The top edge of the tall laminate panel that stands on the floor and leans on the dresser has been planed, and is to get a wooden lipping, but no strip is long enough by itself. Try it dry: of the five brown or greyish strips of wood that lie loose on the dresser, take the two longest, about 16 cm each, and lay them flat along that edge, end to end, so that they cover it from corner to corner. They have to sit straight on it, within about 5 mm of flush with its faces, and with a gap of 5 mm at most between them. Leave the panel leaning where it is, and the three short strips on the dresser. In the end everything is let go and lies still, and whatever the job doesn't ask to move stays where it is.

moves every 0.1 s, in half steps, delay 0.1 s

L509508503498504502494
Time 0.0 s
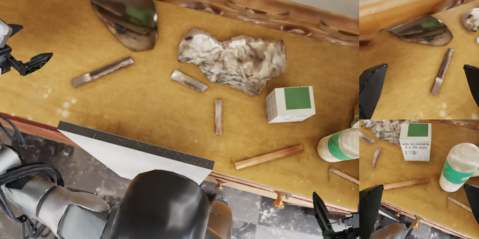C579 R565677251486558580599507513082e559673187 L424681323557558559574495433082e413673259

L519516503495506505494
L546538506491518510490
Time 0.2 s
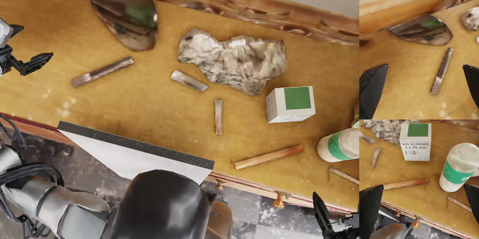C579 R565677251486558580599507513082e559673187 L424682323557559558574495433079e413673259

L568558507486528513493
L583586500488538512490e508518513
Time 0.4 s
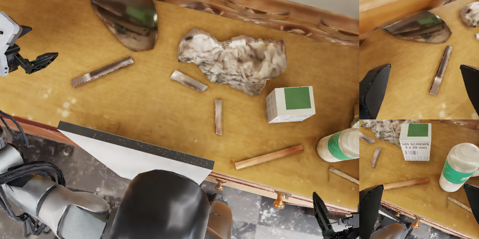C579 R565677251486558580599507513082e559673187 L428685323558562553571495430073e414673260

L588602493492544512493e510532509
L581600486501546504490
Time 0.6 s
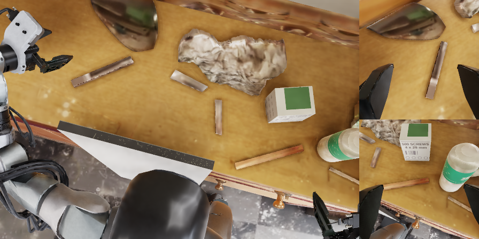C579 R565677251486558580599507513082e559673187 L435693324560567544563494423067e415675262

L573588488508542501493
L547570490511532502490
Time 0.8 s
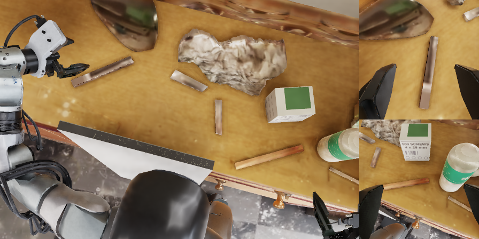C579 R565677251486558580599507513082e559673187 L442703322565567535552494415061e416680262

L534556494511524502493
L516538497509514503490
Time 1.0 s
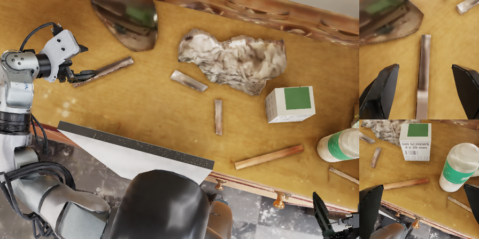C579 R565677251486558580599507513082e559673187 L446709321568566530544496410055e417684261

L508528499504506501493
L502512502
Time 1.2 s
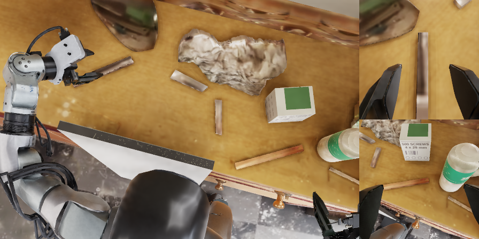C579 R565677251486558580599507513082e559673187 L448713320569566529541498409049e417686261

L503504504
hold
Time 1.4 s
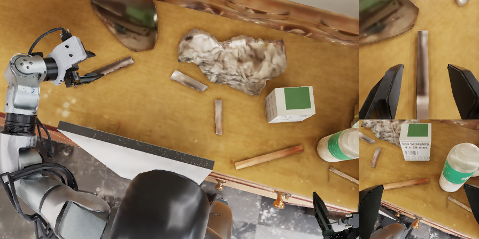C579 R565677251486558580599507513082e559673187 L448714320569566529540498408047e418686261

Le496492499
L502496502e496492499
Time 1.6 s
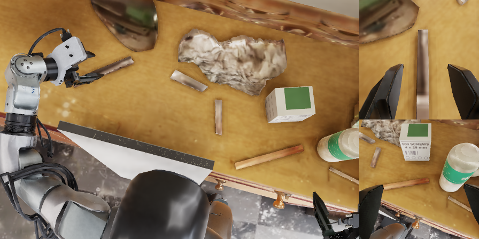C579 R565677251486558580599507513082e559673187 L448714321568567529540498409047e417686261

L504494501
L504496501
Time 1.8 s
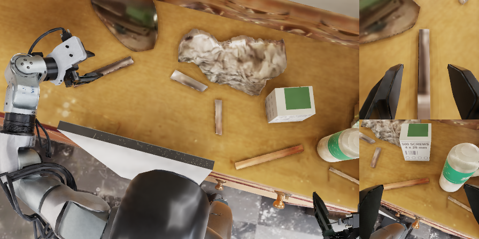C579 R565677251486558580599507513082e559673187 L448714321568567529540499408047e417685261

L502496502
L500496502
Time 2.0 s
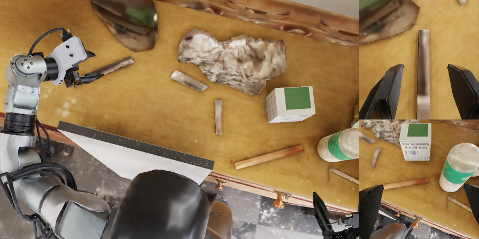C579 R565677251486558580599507513082e559673187 L448714321569567529540499408047e417685261

hold
hold
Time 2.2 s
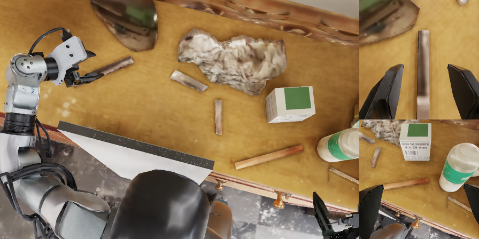C579 R565677251486558580599507513082e559673187 L448714321569566529540499408047e417685261

hold
hold
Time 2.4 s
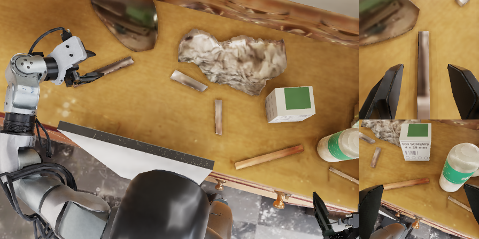C579 R565677251486558580599507513082e559673187 L448714321569566529540499408047e417685261

hold
L500516500
L500532500
L500556498
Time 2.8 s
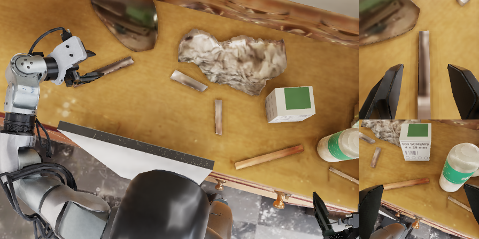C579 R565677251486558580599507513082e559673187 L448714321569566530540499408047e417686261

L498574498
L496564499
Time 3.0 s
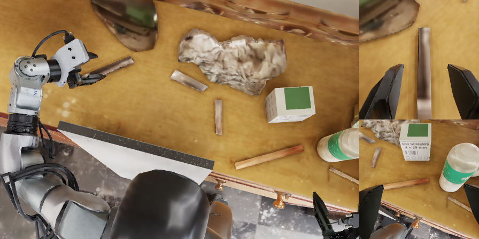C579 R565677251486558580599507513082e559673187 L448719321570565530540498408047e418688261

L496548499
L498528498501502504490
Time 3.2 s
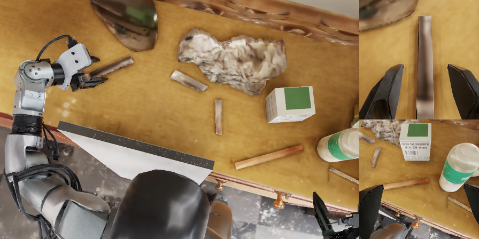C579 R565677251486558580599507513082e559673187 L448724321570565530540498409047e419690261

L500520498500502502490
L500512498500502502460
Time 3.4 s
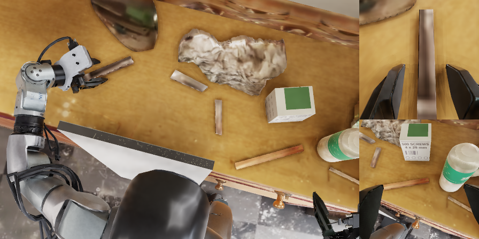C579 R565677251486558580599507513082e559673187 L448726321569566530540499408041e420691261

L500510498500500502462
L502506498500500502476
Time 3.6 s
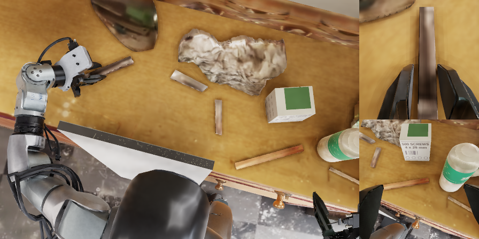C579 R565677251486558580599507513082e559673187 L448727321569566530540499408021e420691261

L502506498498500500484
L501506496498500500484
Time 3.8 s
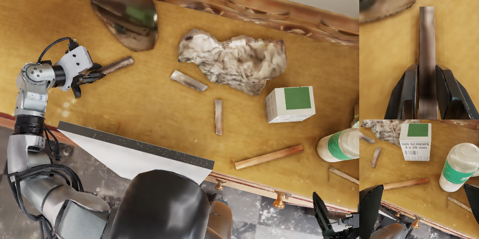C579 R565677251486558580599507513082e559673187 L448727321569566530540500408017e420691261

L501506496498500500484
L502504498
L502504498
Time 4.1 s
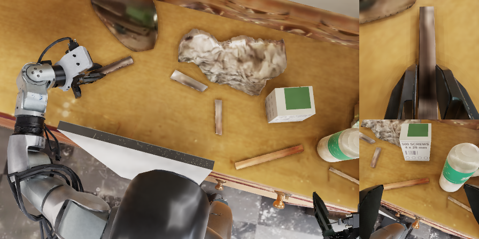C579 R565677251486558580599507513082e559673187 L448727321569566530540500408017e420691261

L501506496
L502504498
L502504498
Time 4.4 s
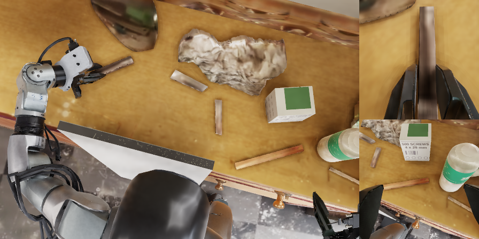C579 R565677251486558580599507513082e559673187 L448727321569566530540500408017e420691261

L500504498
L500504498
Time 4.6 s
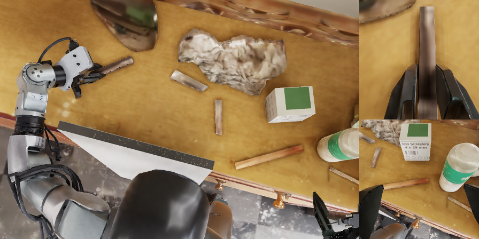C579 R565677251486558580599507513082e559673187 L448727321569566530540500408017e420691261

L500504498
L500504498
L500504498
hold
L500488498
L500474498
L500432490500500502490
